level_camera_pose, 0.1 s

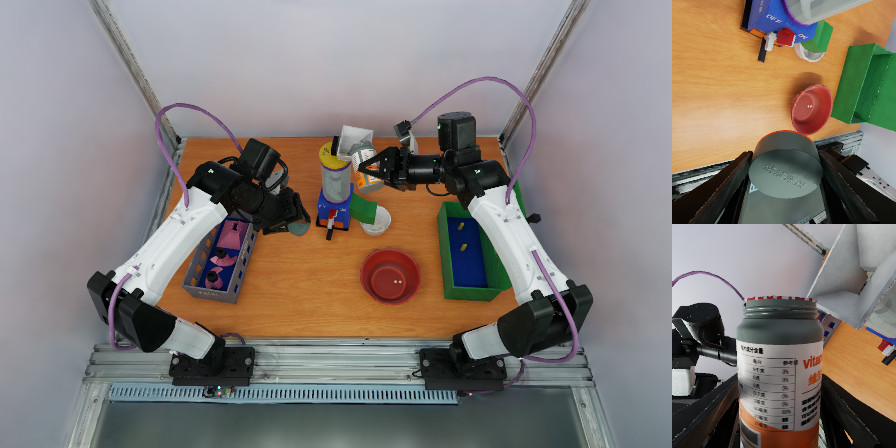R 61 593 474, -92 32 22, 38 85 36, 52. L -98 701 418, 49 86 15, 86 -51 10, 49. Camera 966, -1 86 51, 100 1 0
R515648368408532522538585536052 L475675355549586515586449510049

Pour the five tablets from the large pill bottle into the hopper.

R513658358409528530541555573046 L471672354555583506582445515043
